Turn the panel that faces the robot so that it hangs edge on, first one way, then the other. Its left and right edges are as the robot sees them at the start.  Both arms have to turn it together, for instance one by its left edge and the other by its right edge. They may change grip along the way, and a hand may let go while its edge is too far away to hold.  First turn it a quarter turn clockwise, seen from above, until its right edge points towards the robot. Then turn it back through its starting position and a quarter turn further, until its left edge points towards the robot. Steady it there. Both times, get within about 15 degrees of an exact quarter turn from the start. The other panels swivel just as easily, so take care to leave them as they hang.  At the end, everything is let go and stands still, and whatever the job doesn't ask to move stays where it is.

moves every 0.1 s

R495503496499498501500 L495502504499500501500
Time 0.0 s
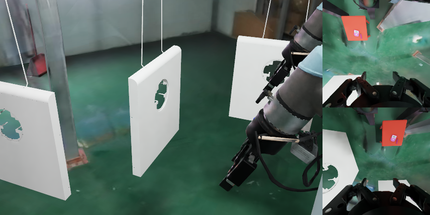C529 R584623503458588520455499411088 L534622393459589519456499410088

R490506493498497502500 L489504508497499502500
R475516480494491505500 L475509522493497506500
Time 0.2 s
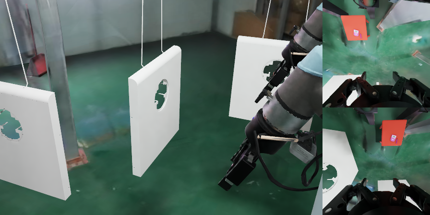C529 R583623502457588519456498410088 L532623393458589518456498410088

R462525469490487507500 L463513535489495510500
R447533455486481511500 L453516550486494516500
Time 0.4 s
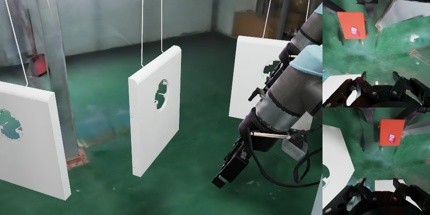C529 R579626499454588514461494408088 L528624397455588514458493409088

R437539444483477513500 L448516562484492521500
R430543436481474515500 L449514566483492526500
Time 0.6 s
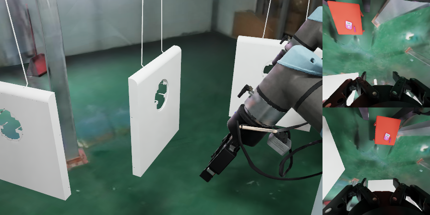C529 R572630493449586504470486406088 L522626403447585506462483409088

R426544432479472516500 L452511567483492529500
R424545430478471516500 L458507561484492531500
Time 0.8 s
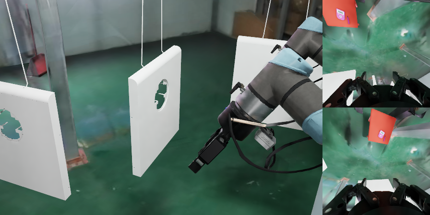C529 R563635485443582491482476405088 L516628411438578498468472409088

R423546430477470517500 L462505554484492532500
R423548432477470517500 L466503543485492532500
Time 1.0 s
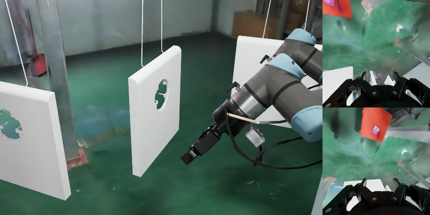C529 R553641477440576476496467406088 L511629418428569491476462411088

R424550433476470517500 L468502533485492532500
R426553438476470518500 L470503522485492532500
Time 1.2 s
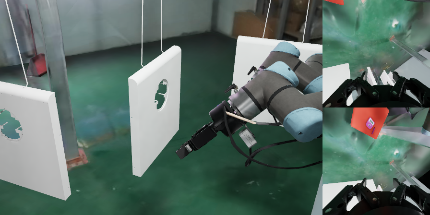C529 R543647469439569461510458410088 L507629422420558484484454413088

R429555441475470518500 L471504513484492532500
R432557448475471519500 L471507506484493532500
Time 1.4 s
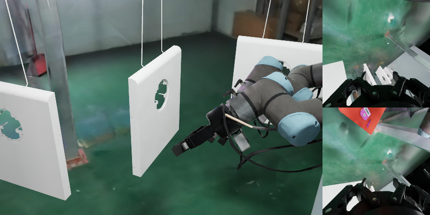C529 R534653462440559446525450417088 L503629424414546477494447415088

R436559455474472520500 L471510501484493531500
R439558466474474522500 L472515498485493531500
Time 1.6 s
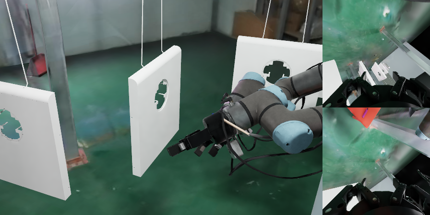C529 R526660456443548433538444427088 L499630424410532472504441419088

R442558475473477523500 L473518497485494530500
R445555487472481525500 L474523497486494530500
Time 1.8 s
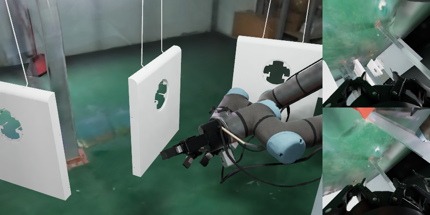C529 R519667452447535423551441438088 L496632424407519468514437423088

R448553497471484527500 L476526498486495530500
R452548510470489528500 L477531501486495530500
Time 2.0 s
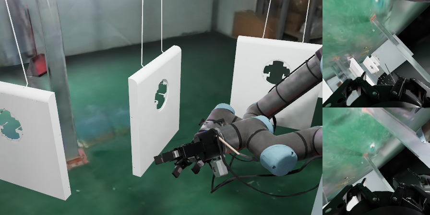C529 R512673451450520416561440449088 L493635423407505465524436427088

R455545520469492529500 L479534504487496531500
R458539531468497530500 L480538510487497531500
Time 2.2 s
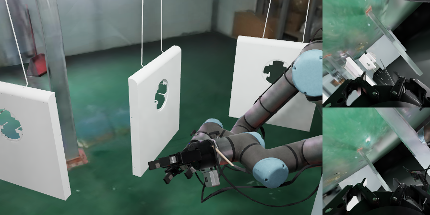C529 R507679453452503412571442460088 L490639424408491463534435432088

R460535541467502531500 L481541514487498531500
R465530549466506530500 L482546519486499530500
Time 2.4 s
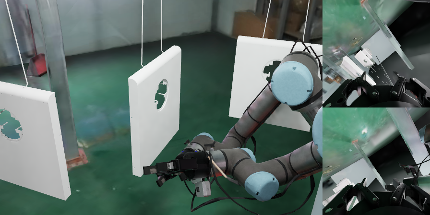C529 R502683457454484413578446468088 L487644426410477463543437436088

R468526556466509530500 L482551524485499530500
R475521561466512529500 L482556529485500530500
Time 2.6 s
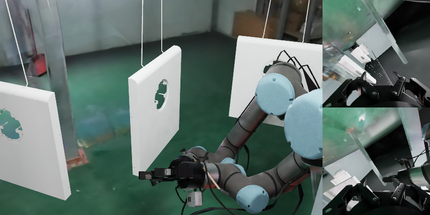C529 R498686463454466418584452473088 L485649428414464464551439440088

R481518564466514528500 L482560533485500530500
R489515567466515527500 L482564536484500531500
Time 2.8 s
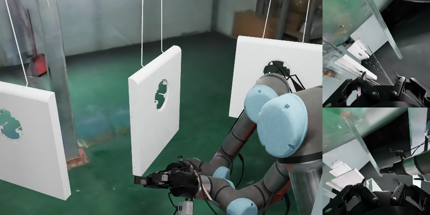C529 R495688471455450426588459475088 L483656432419451467559442444088

R495512569467515527500 L482567538484500531500
R503509572467515526500 L483566539484500532500
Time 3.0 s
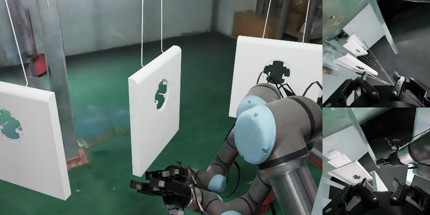C529 R494689479457435437590465474088 L480664437427439471566446447088

R509506574468515526500 L485565540484501533500
R516502578469514526500 L487558541484501534500
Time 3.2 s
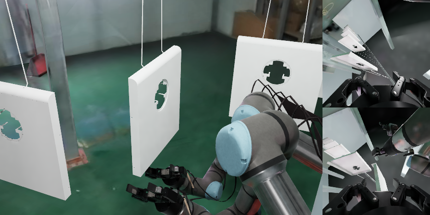C529 R495689488462423449592472473088 L478671442436427475573453451088

R521499582470514526500 L490553542484501536500
R526496586471514527500 L494542543485501537500
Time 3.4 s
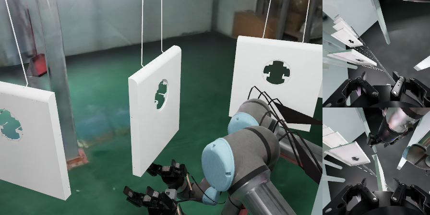C529 R497689497468413462593479471088 L477677447447417480579461453088

R530494590472514527500 L497534544485501538500
R532493590474513526500 L500525543486500538500
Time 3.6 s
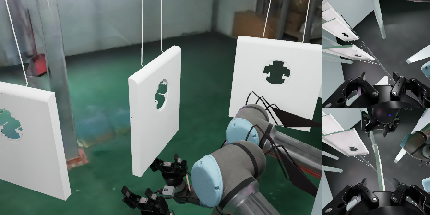C529 R500688508476406474593485467088 L476681453461409486584471455088

R533492589476512524500 L503518542487500537500
R530493579479511521500 L504513536488500533500
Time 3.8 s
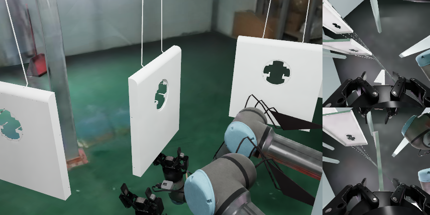C529 R504687518485402485593492464088 L476683458476403491588482456088

R528494571482509518500 L505509531489499529500
R522496554487507514500 L504507523492499522500
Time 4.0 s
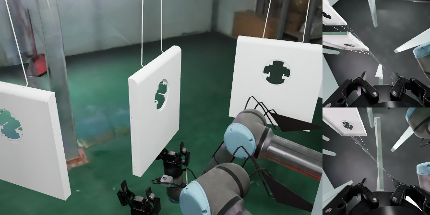C529 R508686527493400493592496461088 L477684462489401496590492457088

R517498540491505510500 L503505517494499516500
R511500525494503507500 L502504511496500510500
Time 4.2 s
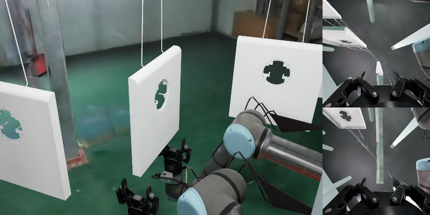C529 R510685532497400498591499459088 L478685464496400498590497457088

R506500515497502504500 L501503506497500506500
R503501508498501502500 L501502503498500503500
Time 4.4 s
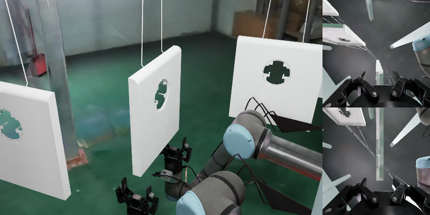C529 R511685534499400499591500458088 L478685465499400499590500457088

R502501504 L500502502
R501501502
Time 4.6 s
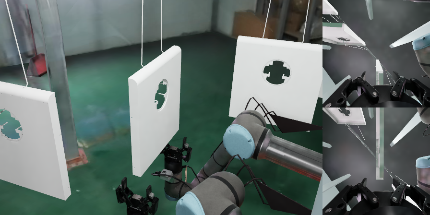C529 R511685535500400500591500458088 L478685465500400500590500457088

R501501502
hold
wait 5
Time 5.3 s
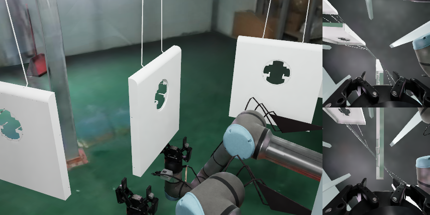C529 R511685535500400500591500457088 L478686465500400500590500457088

hold
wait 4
R501492500500500500485 L502492501500500500484
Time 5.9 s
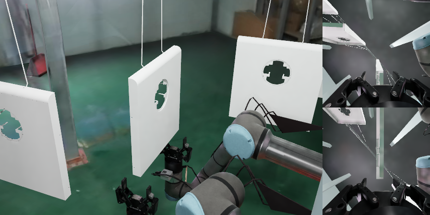C529 R511686535500400500590500457088 L478686465500400500590500457088

R502485500500501500485 L503485502500500500484
R503475500500501500471 L504476502500500500470
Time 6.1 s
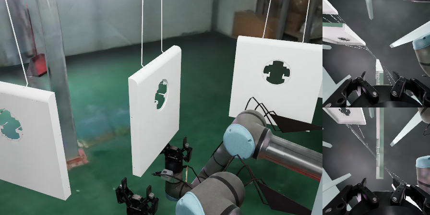C529 R511685535499400500590499457082 L478685465500400501590500457082

R503467500500501501471 L504467503501500500470
R502468500500500501470 L503469502501500500469
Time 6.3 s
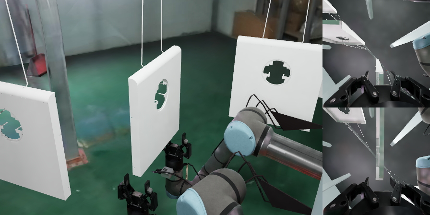C529 R512681535500400500590500457068 L478681466500400500590500457067

R501472500500500500474 L502472502501500500474
R501479500500500500473 L501480501500500500473
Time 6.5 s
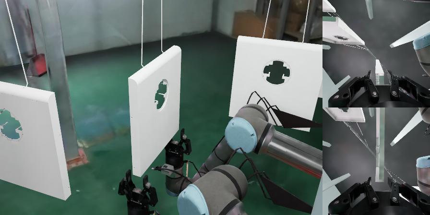C529 R512678535500400500590500457054 L479678466500400500590500457054

R500485500500500500478 L501486501500500500479
R502490499501502500481 L499491502500502500481
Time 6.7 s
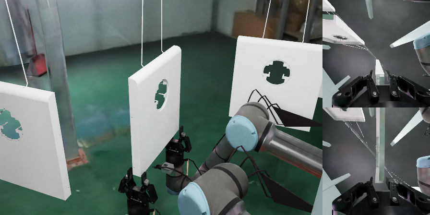C529 R512677535500400501590499457043 L479676466500400500590500457043

R504493498501503500484 L497494502500504500484
R510495495501509500492 L490496506500509500491
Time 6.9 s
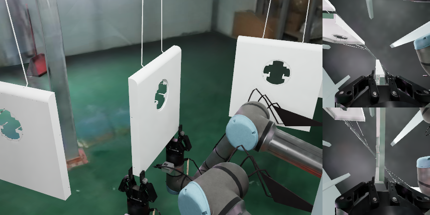C529 R512676535499400500590499456035 L478676466500400500590500456034

R516496491501513501495 L485497509500513500495
R522497485500520501500 L477497514500520500500
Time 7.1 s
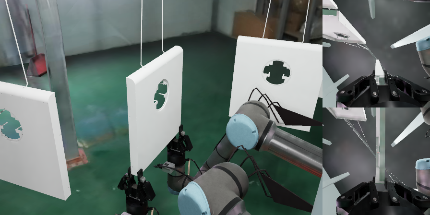C529 R514676534500400500587499452031 L477675467500400500588500452031

R527497481500525501500 L472500519500525500500
R530497476500529500500 L469500524500529500500
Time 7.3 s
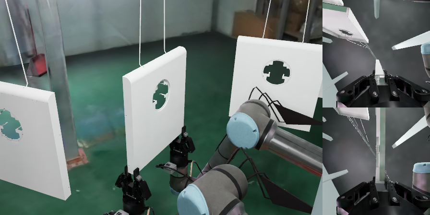C529 R517676532500400500582500443031 L474675469500400500582500443031

R532497472501531500500 L468500527500531500500
R531497468503532498500 L469500531500532500500
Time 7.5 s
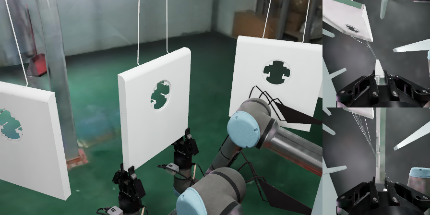C529 R521676529500400500574500433031 L470675472500400500574500433031

R529497466504533496500 L470500533500533500500
R526497463507533492500 L472500536500533500500
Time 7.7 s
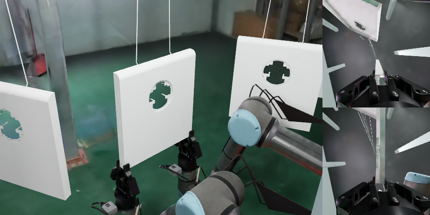C529 R525676525498400499564499423031 L466675476500400500565500424031

R524497461509533488500 L474500537500534500500
R521497460510533483500 L478500540500534500500
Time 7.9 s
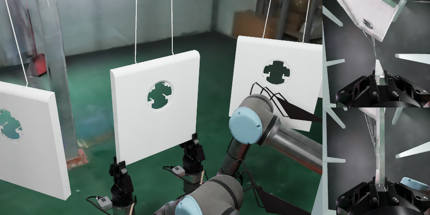C529 R528676521493400497553499415031 L463675480500400500553500415031

R519497459511533479500 L480500541500534500500
R515498458511533476500 L484500542500533500500
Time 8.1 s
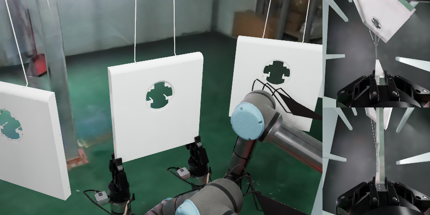C529 R530676516484402494541499409031 L460675485500400500541500409031

R512498457510533473500 L487500543500533500500
R509499457508532472500 L490506543500532500532
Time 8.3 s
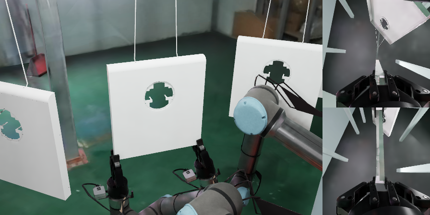C529 R531676511472404493527499404031 L458675490500400500528500404031

R506499458506532471500 L493512543500532500532
R503499459504530472500 L495526536497523498532
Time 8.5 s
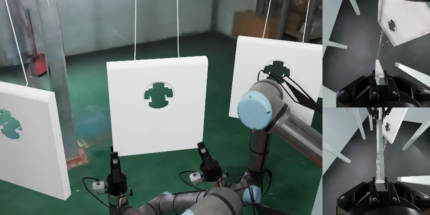C529 R532676506460408496514499401031 L457676495500400500515500401037

R501500460503529473500 L496537529494513496532
R499500462501527476500 L497549517491504495520
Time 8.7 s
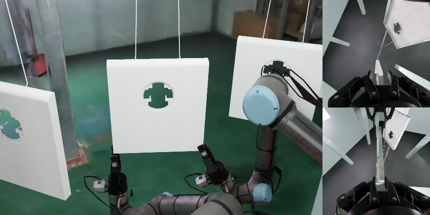C529 R532676501450414500501499400031 L456680499499400502508498400060

R498500464500526478500 L497557507489497495500
R497500467499524481500 L499563498489492495500
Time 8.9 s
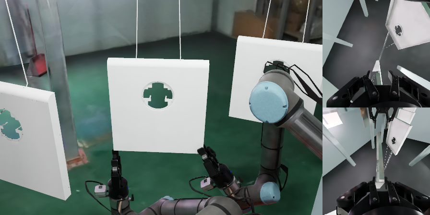C529 R532676497442419507490499400031 L456686500497400506508494401063

R496500470499522484500 L500567490490490496500
R495500473499520487500 L502567483492489496500
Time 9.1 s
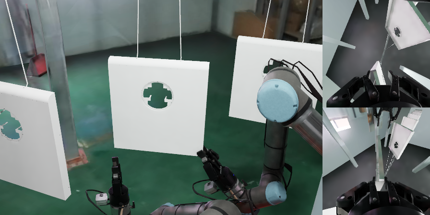C529 R531676493437423513481499402031 L456694500494401511512489401063

R494500476499518490500 L505565479495489497500
R494499479499516493500 L506559477497489497500
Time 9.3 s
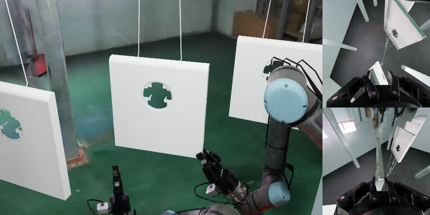C529 R531676491435426518473500404031 L456702497493401513516486402063

R494499482499514495500 L508554477499490497500
R495499486499511497500 L507546479501492497500
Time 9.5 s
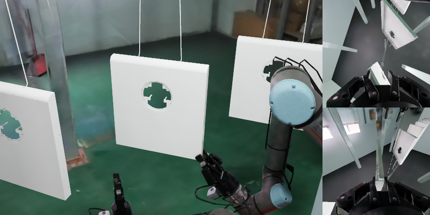C529 R530676488435428523467500406031 L457709494491401513520485403063

R496498488499509498500 L507539481502493497500
R497498492499507499500 L505528486502495498500
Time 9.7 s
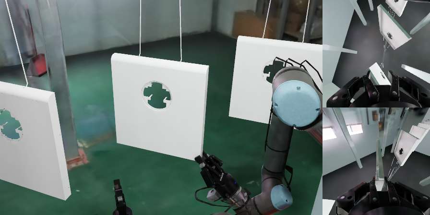C529 R530676487435429526463500407031 L458714492489401512523486404063

R497498494500505499500 L504519490501496499500
R498498496500503500500 L503511494
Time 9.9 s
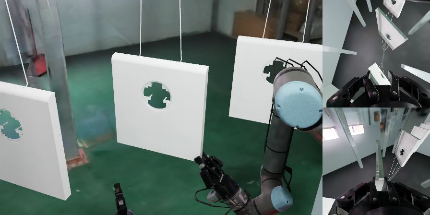C529 R530676486435429527461500408031 L458716491488401511525486404063

R498498497 L502506497
R499498498 L502503498
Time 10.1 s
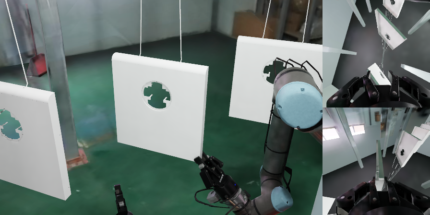C529 R529676486435429528460500408031 L459717490488401511525486404063

R499498499 L501502499
R499498499 L501502499
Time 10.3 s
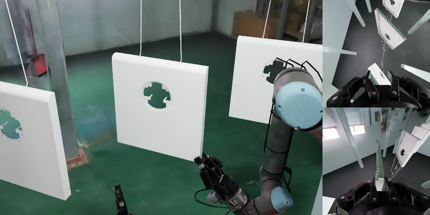C529 R529676486435429528460500408031 L459717490488401511525486404063

R499498499
R499498499
R499498500
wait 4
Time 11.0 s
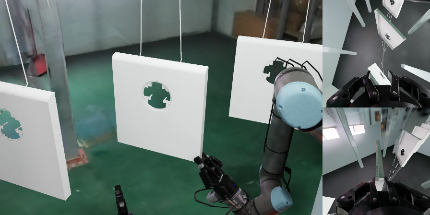C529 R529676486435429528460500408031 L459718490488401511526486404063

hold
L499496502
R501500501500499500500 L499493503501501500500
R502500504500497500500 L497483507500502501500
R503500506500494501500 L495473511500504502500
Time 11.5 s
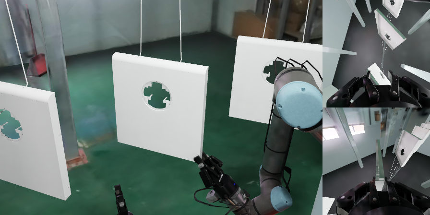C529 R529676486435429527461500408031 L459717490488401511525486404063

R505500510501491502500 L493459517500506503500
R506500514501488503500 L493450521500507503500
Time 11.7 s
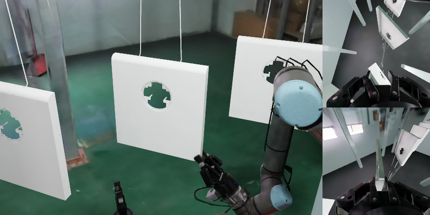C529 R530675487435428525464500407031 L458713492489401512523486404063

R507501519502484505500 L493440523502509504500
R508502523502481507500 L493432524504510504500
